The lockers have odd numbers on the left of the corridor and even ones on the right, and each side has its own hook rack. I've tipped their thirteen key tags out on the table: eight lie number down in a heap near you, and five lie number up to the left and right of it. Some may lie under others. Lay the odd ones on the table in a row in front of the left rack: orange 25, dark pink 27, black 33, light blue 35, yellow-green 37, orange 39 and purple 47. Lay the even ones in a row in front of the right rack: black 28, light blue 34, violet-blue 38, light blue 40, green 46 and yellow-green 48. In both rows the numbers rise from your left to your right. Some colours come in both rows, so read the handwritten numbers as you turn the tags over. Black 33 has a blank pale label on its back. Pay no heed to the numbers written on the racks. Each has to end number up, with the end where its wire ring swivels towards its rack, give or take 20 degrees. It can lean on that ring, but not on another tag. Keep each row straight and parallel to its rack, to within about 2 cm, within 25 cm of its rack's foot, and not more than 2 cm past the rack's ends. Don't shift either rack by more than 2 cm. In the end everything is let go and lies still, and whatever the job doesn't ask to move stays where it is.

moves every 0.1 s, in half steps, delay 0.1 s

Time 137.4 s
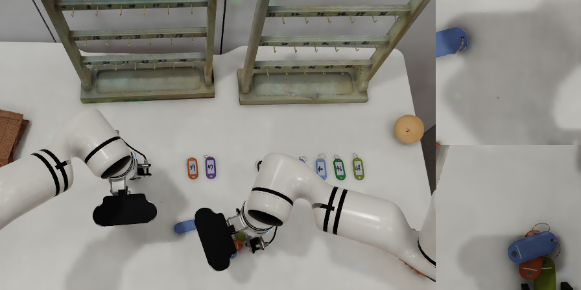C569 R519716280500600500466500594036e565615262 L460713311499598520400500493021e430604263

R500502500500500500495 L500506498
R500502500500500500495 L502506498
R498504500500500500491 L500506498
R498504500500500500491
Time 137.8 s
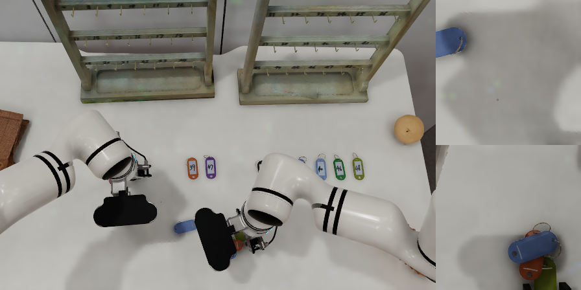C569 R519716279500600499466500594031e565615262 L460714311499598520400500493021e431605262

R498504502500500500491 L500502500
R500498502502500500491 L500504500
R504496500500500500491 L502502500500500500514
R506494501500500500493 L502502500500500500510
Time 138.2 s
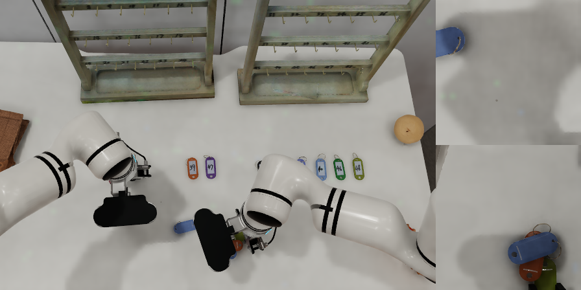C569 R519716279500600500466500594021e565615262 L459715311499598520400500493022e431605262

R514494505500500500495 L500500500500500500506
R519494508500500500495
R523494510500502500506 L500494500
R523492510 L500490500
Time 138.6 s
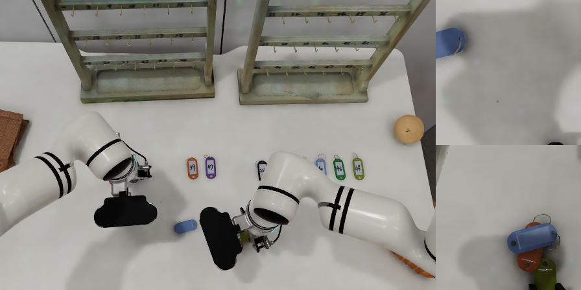C569 R522715280500600500465500594020e568614262 L460714310499598520400500493031e431605262

R517478508 L498472500
R514466505 L500456500
R508446505 L500440504
R505434507 L502430502
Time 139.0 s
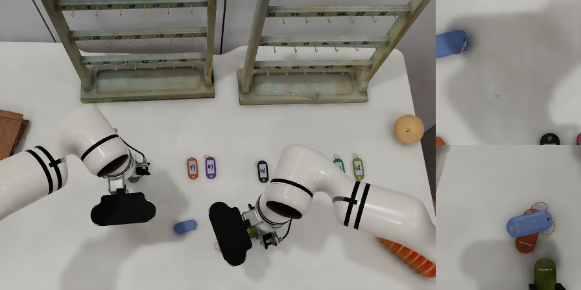C569 R525710281500600499466501594020e571611262 L459708310499598519400500492031e427602263

R503456506 L500454502
R504484504 L502484500
hold
hold
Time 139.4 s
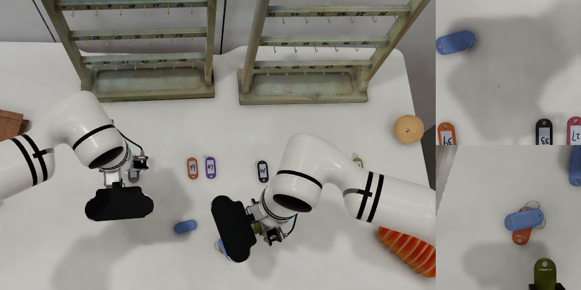C569 R525704282500600500466500594020e574608263 L460701310499598520400500493031e424597265

hold
R498482502503498512500 L507486493499494488506
R496468502505496527500 L514474485499490474506
R498458502509496533500 L514466479498486466500
R494452499508496535500 L517462472496486463500
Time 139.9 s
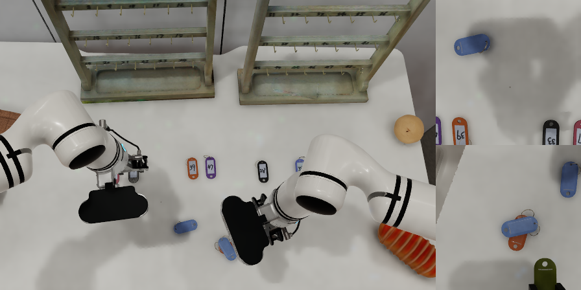C569 R523699282487599502463493593020e582606260 L462697308509598519401512488036e417596263

R488448499508496535500 L519460468494486463500
R488450499508498535500 L520460466494486463500
R484452498508498535500 L518460466492486463500
R484452498508498535500 L516460465492488463500
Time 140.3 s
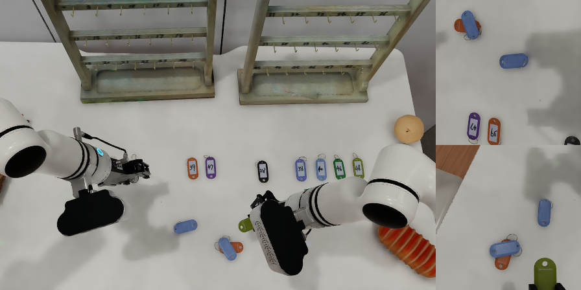C569 R519689281462592507463478590020e597605250 L466689302533593517409536478036e402596255

R480452498508498535500 L515460467492488465500
R478454496508500535500 L518462466490486465500
R476454496508500535500 L517460468488486465500
R476456496508498535500 L515460469486488464500
